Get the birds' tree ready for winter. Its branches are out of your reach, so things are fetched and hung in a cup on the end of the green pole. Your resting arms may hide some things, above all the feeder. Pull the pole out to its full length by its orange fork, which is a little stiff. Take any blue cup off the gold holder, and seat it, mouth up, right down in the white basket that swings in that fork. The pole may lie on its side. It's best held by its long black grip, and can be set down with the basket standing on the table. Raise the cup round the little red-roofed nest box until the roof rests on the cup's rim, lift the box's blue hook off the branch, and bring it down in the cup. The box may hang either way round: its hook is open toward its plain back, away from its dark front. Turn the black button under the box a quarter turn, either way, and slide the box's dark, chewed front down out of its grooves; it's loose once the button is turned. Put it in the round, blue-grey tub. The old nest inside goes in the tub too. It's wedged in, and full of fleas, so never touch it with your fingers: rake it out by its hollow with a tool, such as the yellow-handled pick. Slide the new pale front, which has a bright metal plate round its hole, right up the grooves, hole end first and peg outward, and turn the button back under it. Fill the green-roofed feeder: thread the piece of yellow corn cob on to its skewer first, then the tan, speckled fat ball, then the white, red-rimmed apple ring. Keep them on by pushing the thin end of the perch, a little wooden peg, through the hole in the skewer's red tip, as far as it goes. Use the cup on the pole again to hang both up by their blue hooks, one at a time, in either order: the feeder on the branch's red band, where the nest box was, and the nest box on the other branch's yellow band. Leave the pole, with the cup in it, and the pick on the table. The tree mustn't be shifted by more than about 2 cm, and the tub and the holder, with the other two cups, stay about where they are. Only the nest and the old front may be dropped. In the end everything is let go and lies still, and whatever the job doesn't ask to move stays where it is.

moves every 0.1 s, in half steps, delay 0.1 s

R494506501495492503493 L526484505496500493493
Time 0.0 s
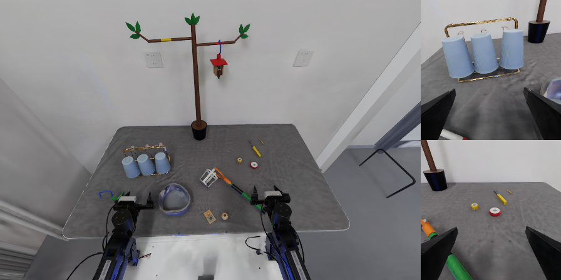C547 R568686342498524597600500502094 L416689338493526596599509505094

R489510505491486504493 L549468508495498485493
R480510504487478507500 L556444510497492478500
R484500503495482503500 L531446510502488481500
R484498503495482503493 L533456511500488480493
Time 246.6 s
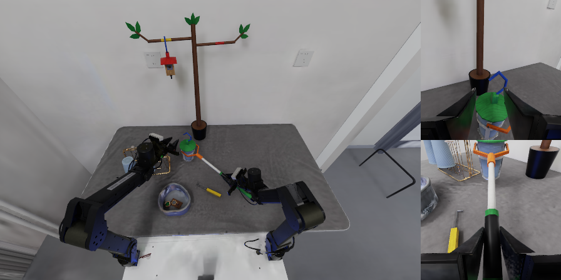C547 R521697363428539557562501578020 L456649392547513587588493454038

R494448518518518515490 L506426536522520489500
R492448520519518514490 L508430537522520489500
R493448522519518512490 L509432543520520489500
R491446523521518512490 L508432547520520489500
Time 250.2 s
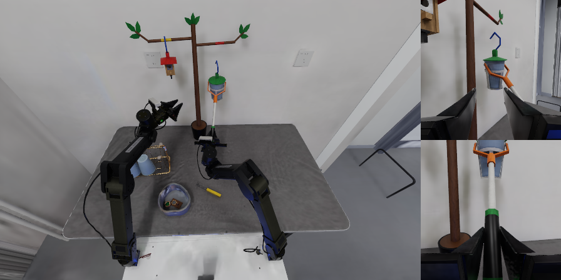C547 R505659413516485598598494484020 L462618425571475567568499427038

R501464506507500505490
R501460506510500506490
R500462502510500506490
R500470500507500505490
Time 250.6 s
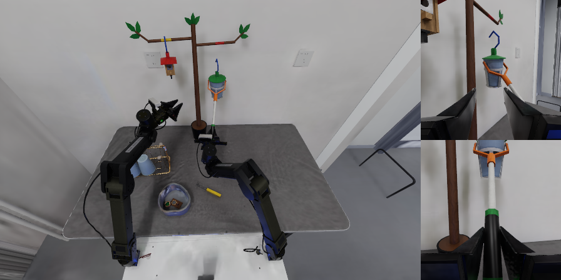C547 R505657414516485598598494483020 L462618425571475567568499427038

R500474498505500505490
R500474498507500505490
R500472498508500507490
R502470498508500507490
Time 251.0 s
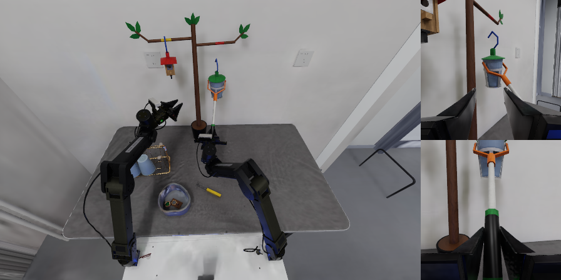C547 R505657414516486598598493483020 L462618425571475567568499427038

R502476498508500507490
R500484498505500505490
R500492498
hold
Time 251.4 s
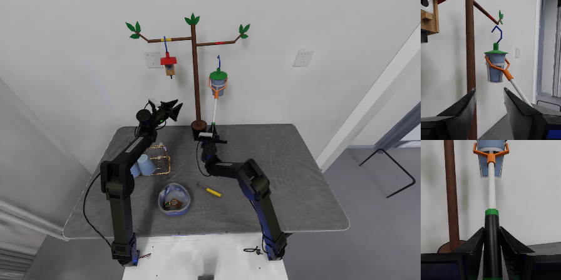C547 R505653414517483597598497482020 L462618425571475567568499427038

hold
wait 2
R507482494
R514464489
R517450486
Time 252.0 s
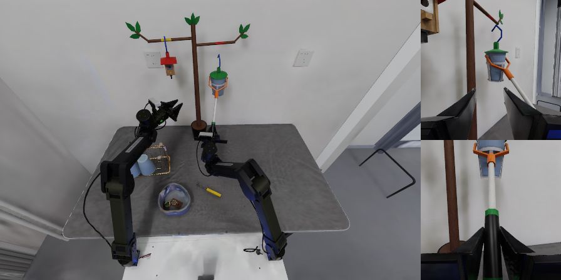C547 R505651413517483597598497482020 L462618425571475567568499427038

R518448488
R511454495
R504456499
R498454502
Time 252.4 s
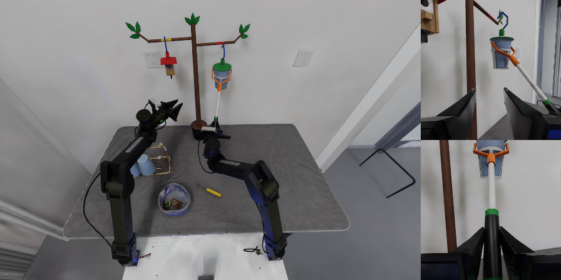C547 R508640411518482597598498482020 L462618425571475567568499427038

R498448502
R498466502
R496488501
R492504518
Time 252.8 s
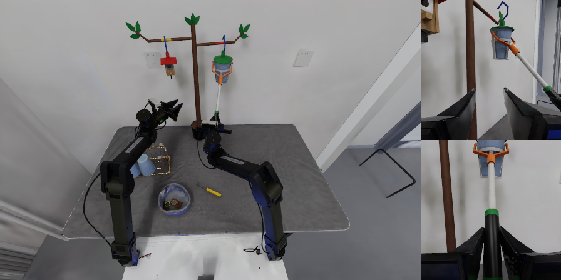C547 R509631411518482597598498482020 L462618425571475567568499427038

R487506534
R487506542
R487510546
R487510546
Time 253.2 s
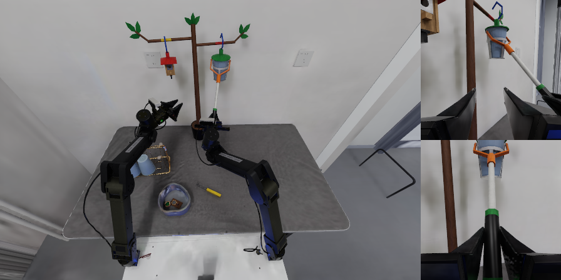C547 R507631416517482597598498482020 L462618425571475567568499427038

R487508544
R490506529
R495506513
R495518505
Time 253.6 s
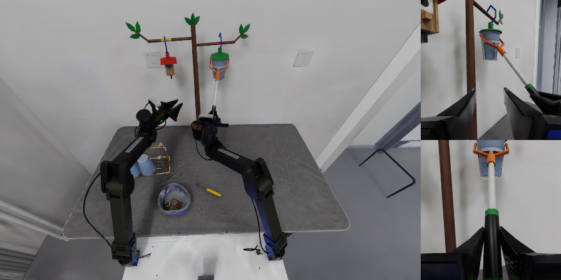C547 R506632422518483597598497482020 L462618425571475567568499427038

R497528505
R497538505
R497542505
R499540504
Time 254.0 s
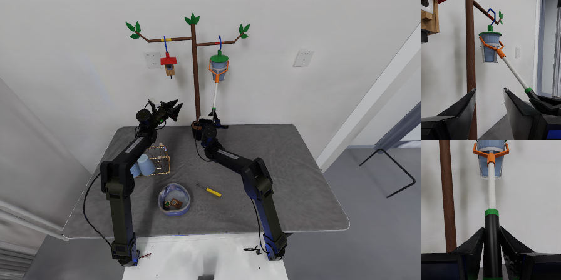C547 R505635422517483597598497482020 L462618425571475567568499427038

R499538504
R498548502
R498562502
R499580504
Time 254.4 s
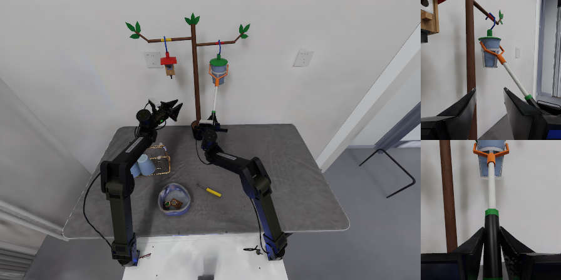C547 R505641422517481597598498482020 L462618425571475567568499427038

R499590506
R501592506
R501588506
R500588502
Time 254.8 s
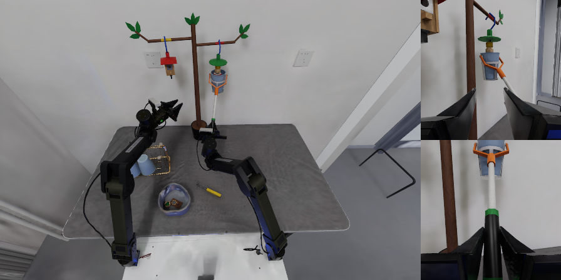C547 R505655422517482597598498482020 L462618425571475567568499427038

R502588498498498498490
R504572471494490499490
R506556445491482498490
R505536439492480502490
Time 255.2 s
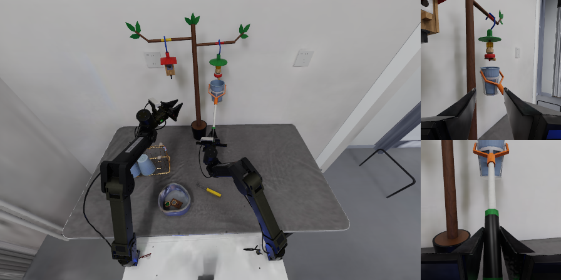C547 R506669419513485598599496486020 L462618425571475567568499427038

R502520436495478503490
R505522429492476502490
R508528435490480500490
R509528437490480500490
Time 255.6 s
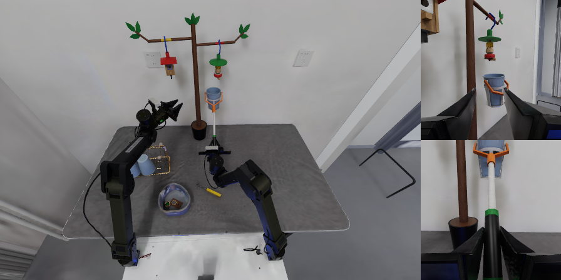C547 R507672406499489599600496501020 L462618425571475567568499427038

R510528432488478501490
R510526441490480500490
R511526440490480500490
R515530435488476501490
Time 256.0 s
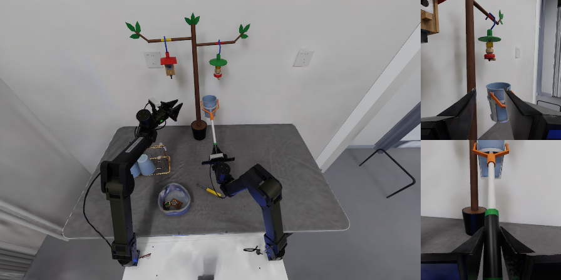C547 R509675394485495599599496515020 L462618425571475567568499427038

R512524450490482500490
R512524452489482498490
R519530445489478496490
R520540442485474495490
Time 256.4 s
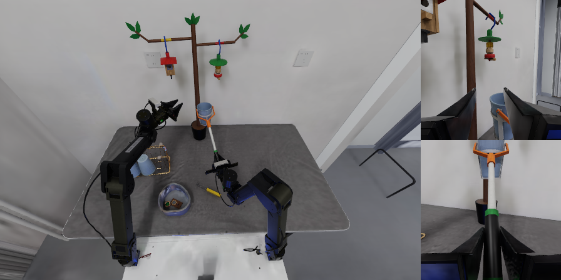C547 R510678383470501595595497530020 L462618425571475567568499427038

R519540447484472493490
R517536455484472493490
R516538462486472493490
R514540470486472491490
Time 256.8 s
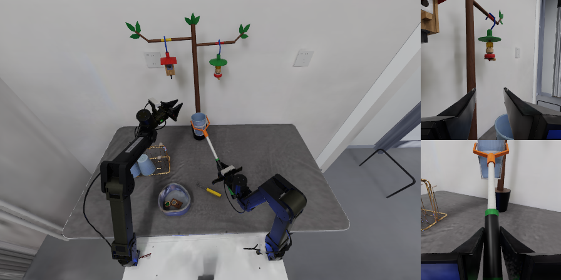C547 R513683373452510587588498548020 L462618425571475567568499427038

R513540475486472491490
R511538483485472489490
R510538488485470489490
R507540492487470487490
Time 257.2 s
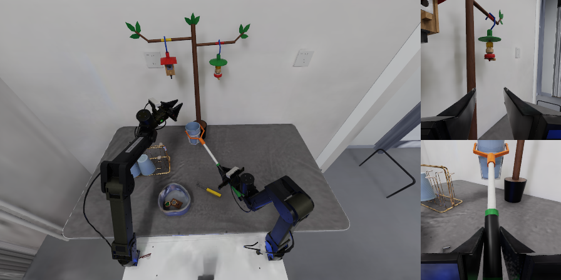C547 R515688370437519576577499564020 L462618425571475567568499427038

R502536498487470487490
R500548500489474486490
R500560498489478488490
R501552496492486492490
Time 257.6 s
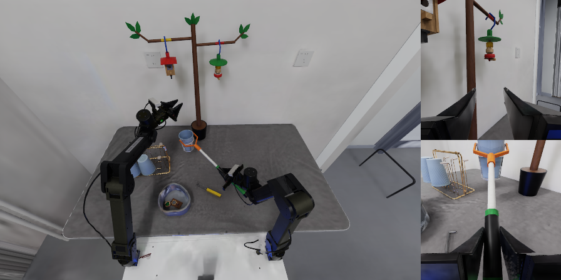C547 R515692370427526564566499575020 L462618425571475567568499427038

R501542496495494495490
R502534498
R504534499497500497490
R503530497
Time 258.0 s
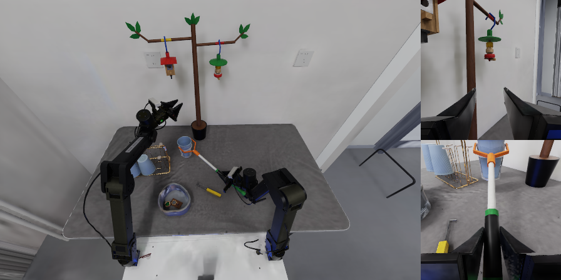C547 R515701370425531558561500579020 L462618425571475567568499427038

R503528497
R503526497
R503520497
R507524494492500492490
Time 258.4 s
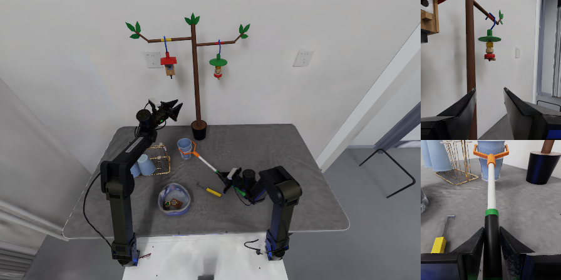C547 R515704370425531558561499579020 L462618425571475567568499427038

R508528492486500485490
R508530492484500483490
R507526494489502488490
R507520494492502493490
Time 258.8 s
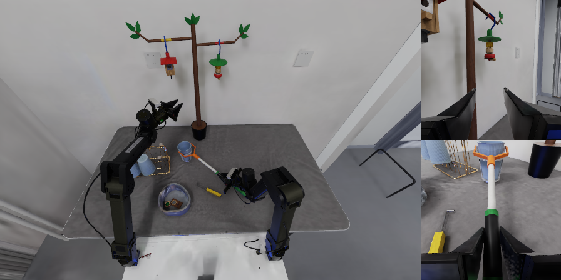C547 R516706370426538556560499580020 L462618425571475567568499427038

R505514495495502495490
R505514495495502497490
R505516495
R503514495
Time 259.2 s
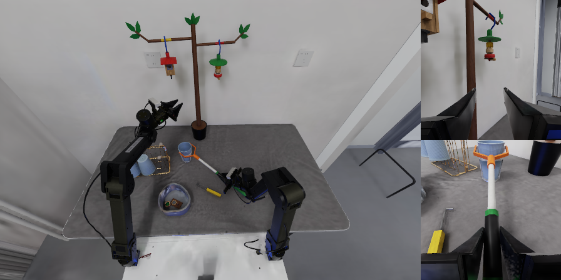C547 R516706370427539556560499580020 L462618425571475567568499427038

R503512495
R503510495
R503508497
R503508497
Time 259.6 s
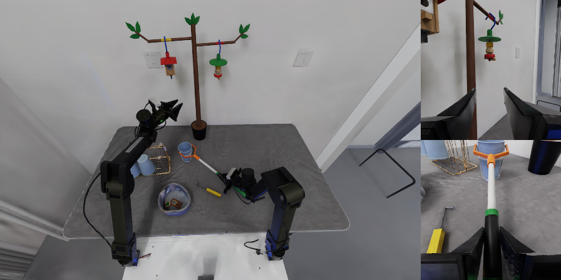C547 R516707370427540556561499579020 L462618425571475567568499427038

R502504500
hold
hold
hold
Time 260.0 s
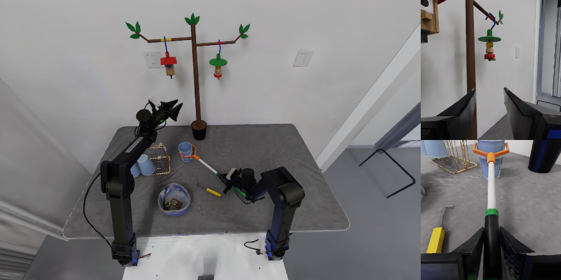C547 R516707369428541556561499579020 L462618425571475567568499427038

R500502500500500498531
R500502500500500500531
R502502500498500500525
R502504498498500498506
R499504496
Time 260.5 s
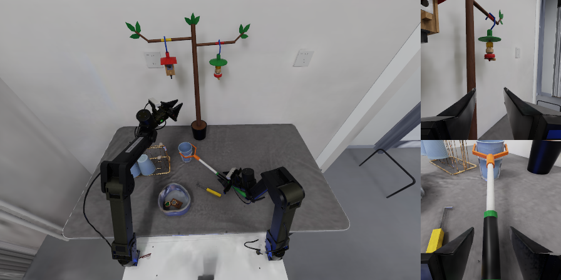C547 R516707370428540556561499579048 L462618425571475567568499427038

R499504496
hold
R521490483
R540480469
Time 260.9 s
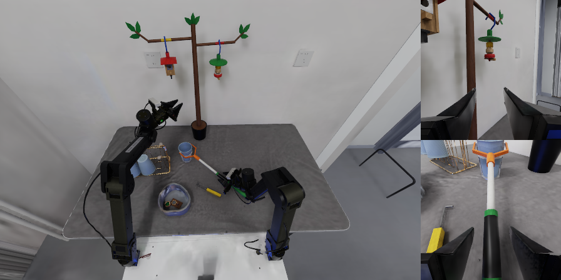C547 R517707369428541556561499579049 L462618425571475567568499427038

R547460463
R541450462
R530428469
R523418473
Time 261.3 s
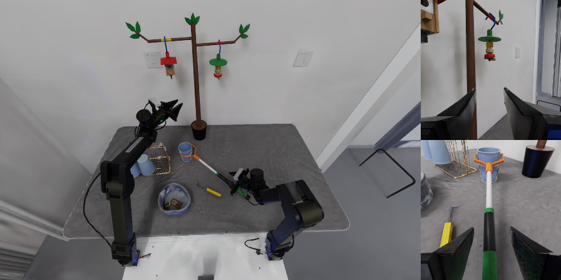C547 R525697364428540557562498579049 L462618425571475567568499427038

R511448483
R504488489494498499500
R500508492494498499500
hold
